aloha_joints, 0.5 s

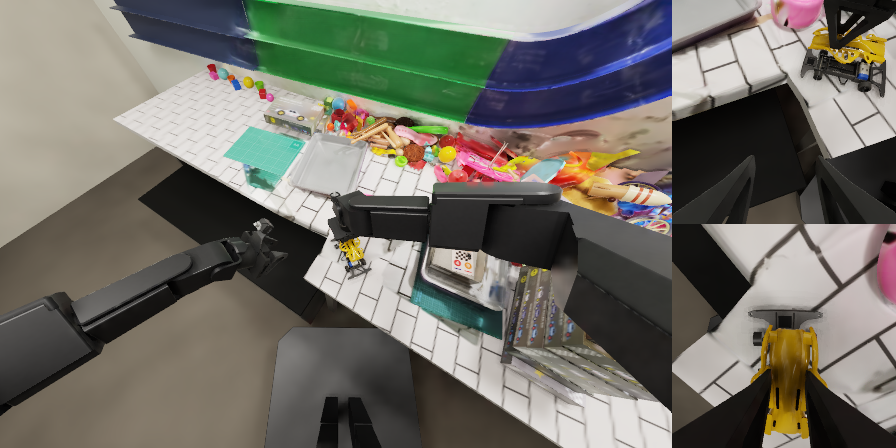R joints -52 10 96 -76 -76 -47 62, 508 -2 69, 1 0 -100, 41 -91 1, 27. L joints 10 -51 -50 100 40 -8 -24, 449 189 111, 46 -54 -70, -76 -65 2, 47. Torso joints 20. Base. Camera 222 28 645, 50 1 -87, 1 -100 0
[0.173, -0.883, -0.866, 1.744, 0.692, -0.144, -0.417, 0.47, -0.909, 0.166, 1.671, -1.329, -1.320, -0.826, 1.078, 0.27, 0.020, 0.000, 0.000, 0.000]

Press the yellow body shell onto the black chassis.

[0.180, -0.883, -0.866, 1.738, 0.692, -0.145, -0.417, 0.48, -0.898, 0.158, 1.670, -1.299, -1.320, -0.808, 1.066, 0.00, 0.020, 0.000, 0.000, 0.000]
